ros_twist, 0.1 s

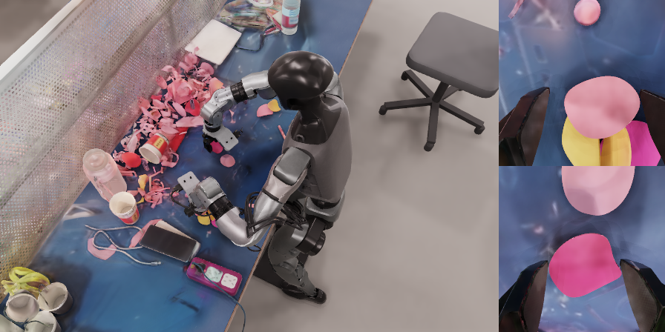R 311 -3 22, -1 -1 -100, 31 95 -2, 53. L 245 215 23, 30 -22 -93, -48 -88 5, 66. Camera -163 660 1158, 25 -48 -84, -89 -46 -1

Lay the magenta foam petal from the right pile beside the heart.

right_twist: {linear: {x: -0.003, y: 0.002, z: -0.006}, angular: {x: 0.00, y: 0.00, z: 0.00}}
right_gripper: {position: 0.042}
left_twist: {linear: {x: 0.000, y: 0.000, z: 0.000}, angular: {x: 0.00, y: 0.00, z: 0.00}}
left_gripper: {position: 0.066}
